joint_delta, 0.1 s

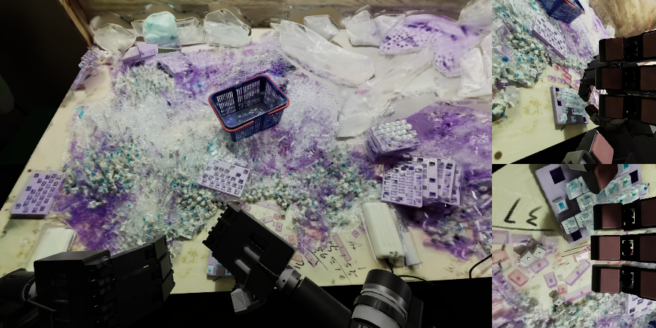R joints 110 -86 -148 -66 35 -7 -37, 309 7 47, -13 72 -68, 99 2 -16, 21, tips -21 93 160, -36 112 142, -40 132 118, -40 151 93. L joints 74 75 121 43 -141 -101 -23, 238 158 150, -54 -73 -42, -64 68 -35, 31, tips -19 -100 155, -32 -131 149, -39 -149 123, -38 -168 97. Camera 215 1 619, 53 -3 -85, -3 -100 2

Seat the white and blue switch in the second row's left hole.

R502482501507506516492499t500500500i500501501m500500500r500501501 L500500500500500500500499t499500501i500500500m500501500r500500500
